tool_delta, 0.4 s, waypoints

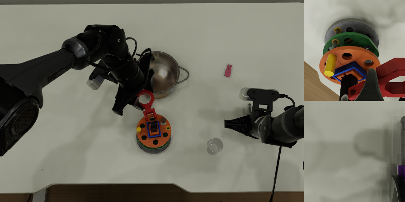R 266 860 274, 3 93 37, 100 0 -7, 11. L -21 763 311, 34 92 -19, 46 1 89, 46. Camera 885, 0 93 37, 100 0 0

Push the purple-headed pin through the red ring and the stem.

R509499473500500500493 L500500500500500500494
